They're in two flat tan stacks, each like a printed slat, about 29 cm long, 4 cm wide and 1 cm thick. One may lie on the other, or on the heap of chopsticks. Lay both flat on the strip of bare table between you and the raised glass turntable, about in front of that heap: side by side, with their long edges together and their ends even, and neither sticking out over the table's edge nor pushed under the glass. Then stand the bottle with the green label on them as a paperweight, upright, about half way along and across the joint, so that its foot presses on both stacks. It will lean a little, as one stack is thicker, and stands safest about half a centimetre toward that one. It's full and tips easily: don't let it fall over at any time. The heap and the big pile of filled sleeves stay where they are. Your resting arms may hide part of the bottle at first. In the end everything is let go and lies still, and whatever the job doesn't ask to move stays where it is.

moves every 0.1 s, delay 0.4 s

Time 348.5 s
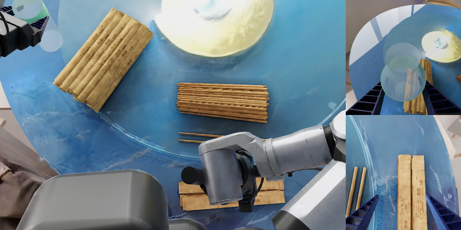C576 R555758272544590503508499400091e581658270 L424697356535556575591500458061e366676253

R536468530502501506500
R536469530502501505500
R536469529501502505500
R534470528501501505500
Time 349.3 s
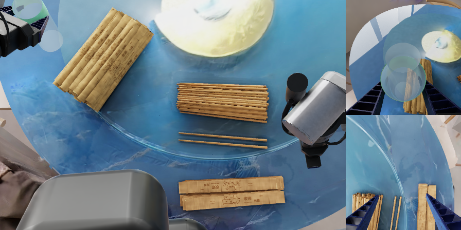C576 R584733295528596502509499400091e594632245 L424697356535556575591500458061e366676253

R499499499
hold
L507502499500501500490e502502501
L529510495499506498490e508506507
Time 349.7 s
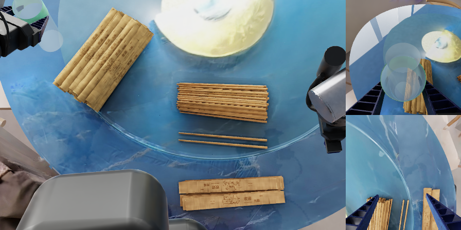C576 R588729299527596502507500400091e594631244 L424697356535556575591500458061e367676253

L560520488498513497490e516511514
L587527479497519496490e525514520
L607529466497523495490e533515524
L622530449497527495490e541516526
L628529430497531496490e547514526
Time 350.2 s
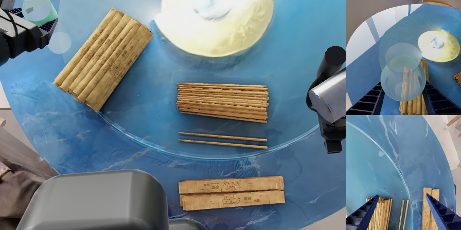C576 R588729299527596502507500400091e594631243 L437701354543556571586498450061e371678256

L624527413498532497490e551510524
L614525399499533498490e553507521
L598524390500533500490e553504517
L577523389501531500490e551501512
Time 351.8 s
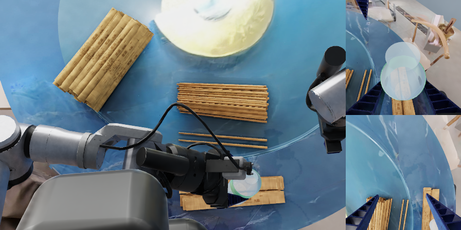C576 R588729299526596502507500400091e594631243 L542730264583555488492491401061e420687276

L500511500
L500511500
L501511499
L500511500
L500511500
L500511500e501498501
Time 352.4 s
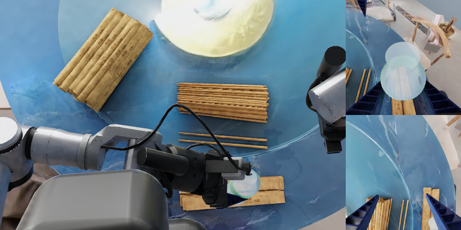C576 R588729299526596502507500400091e594631243 L542734264583555488492491401061e420688276

L500507499e501496502
L500506500
L500507501
L500507500
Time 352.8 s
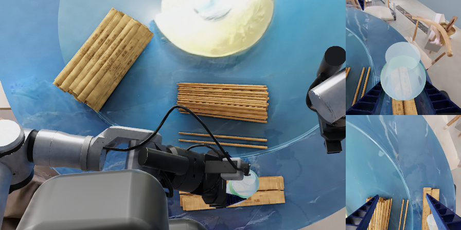C576 R588729299526596502507500400091e594631243 L543738264583554488492491401061e420689275

L500506499
L500506499
L500506499
L500506499
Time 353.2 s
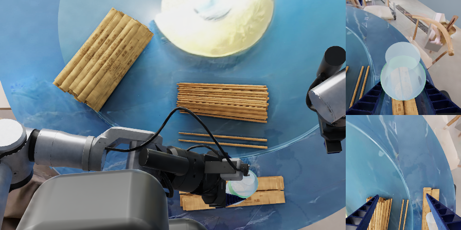C576 R588729299526596502507500400091e594631243 L543741264583555488492491401061e420689275

L500503498
L500502498
L499502498
L499502499
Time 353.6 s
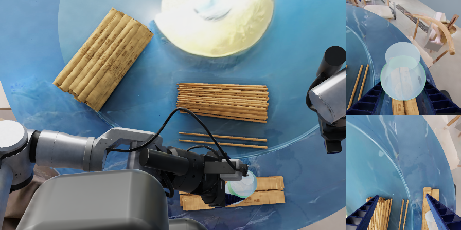C576 R588729299526596502507500400091e594631243 L543743264583555488492491401061e421689275

L499502499
L499502499
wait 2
L499501500499500500529
L499501500499500500529
L499502501500500500519
L499501502
L499501502
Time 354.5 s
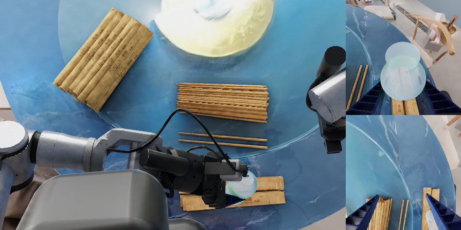C576 R588729299526596502507500400091e594631243 L543742263583554487491490401069e421690274

hold
hold
L490491502500500500516
L479483504500500500516
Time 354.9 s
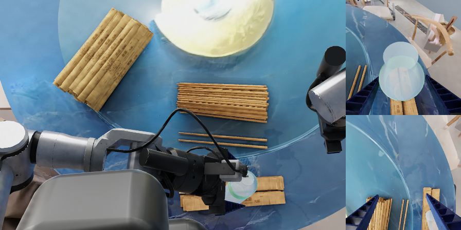C576 R588729299526596502507500400091e594631243 L543743264583554487491490401088e420690274

L473476504500500500508
L471473504
L471472504
L471473504
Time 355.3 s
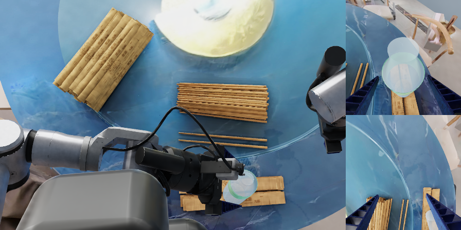C576 R588729299526596502507500400091e594631243 L538740265583554488492490401102e415687275

L477479502
L483484502
L492491499
L499496499
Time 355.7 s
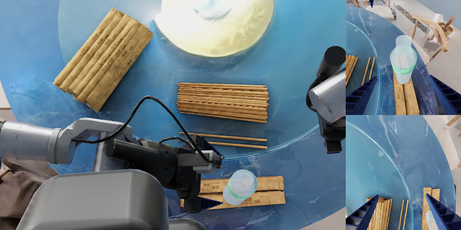C576 R588729299526596502507500400091e594631243 L525730267583555488492490401103e404681277

L501498498
L501499499
L501499499
L500499499
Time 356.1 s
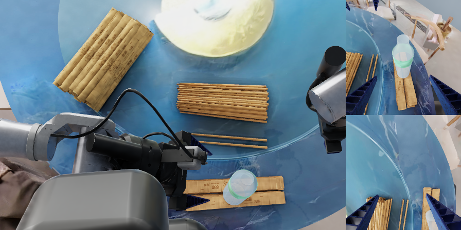C576 R588729299526596502507500400091e594631243 L521726268583555488492490401103e398677277

hold
hold
hold
hold
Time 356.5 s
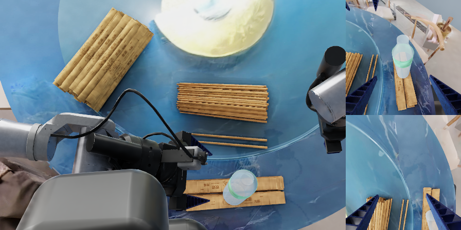C576 R588729299526596502507500400091e594631243 L521726268583554488492490401103e398677277

hold
hold
hold
hold
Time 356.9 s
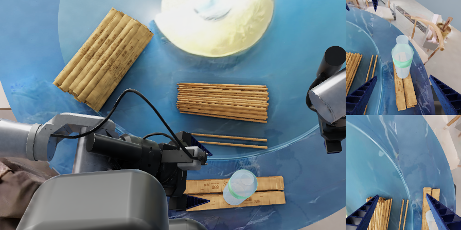C576 R588729299526596502507500400091e594631243 L521726267583554488492490401103e398677277

hold
hold
hold
hold
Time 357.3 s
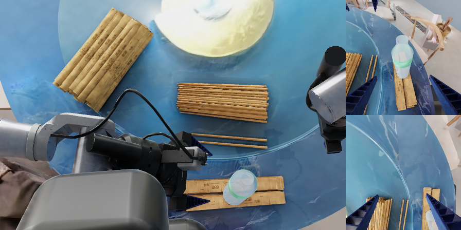C576 R588729299526596502507500400091e594631243 L521726267583554487492490401103e398677277

done
